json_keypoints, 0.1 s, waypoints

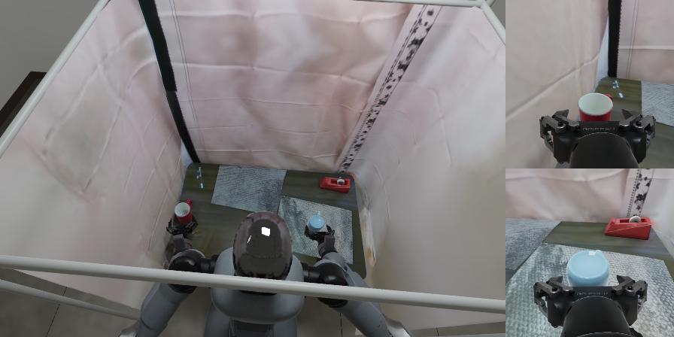R 367 -288 66, 82 8 -57, 9 -100 -1, 102. L 329 392 119, 87 29 -40, 31 -95 0, 101. Camera -187 18 1431, 53 3 -85, 8 -100 2
{"right": {"points": [269.3, -296.9, 134.4, 361.9, -227.0, 66.2, 372.7, -348.2, 65.3]}, "left": {"points": [224.8, 358.1, 167.2, 348.0, 334.9, 118.7, 310.3, 449.8, 118.9]}}

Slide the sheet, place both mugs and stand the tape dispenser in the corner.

{"right": {"points": [269.7, -296.5, 150.2, 362.0, -226.7, 81.8, 372.7, -347.7, 80.6]}, "left": {"points": [234.7, 359.9, 152.7, 357.9, 335.2, 104.5, 320.4, 451.1, 103.3]}}
